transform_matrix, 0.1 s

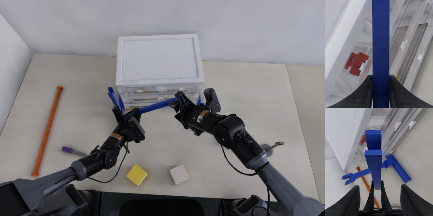R 293 -36 304, 50 56 -66, -48 -45 -75, 44. L 315 106 209, 88 -34 -34, -47 -46 -75, 16. Camera 10 -6 937, 41 2 -91, 5 -100 0
right matrix: 0.718 -0.482 0.503 0.293 -0.695 -0.450 0.561 -0.036 -0.044 -0.752 -0.657 0.304; gripper: 0.044
left matrix: -0.095 -0.474 0.875 0.315 -0.818 -0.464 -0.340 0.106 0.568 -0.748 -0.343 0.209; gripper: 0.016

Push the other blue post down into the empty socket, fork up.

right matrix: 0.717 -0.483 0.503 0.293 -0.696 -0.450 0.559 -0.036 -0.043 -0.751 -0.659 0.304; gripper: 0.045
left matrix: -0.092 -0.482 0.871 0.313 -0.819 -0.461 -0.342 0.106 0.566 -0.745 -0.352 0.203; gripper: 0.000
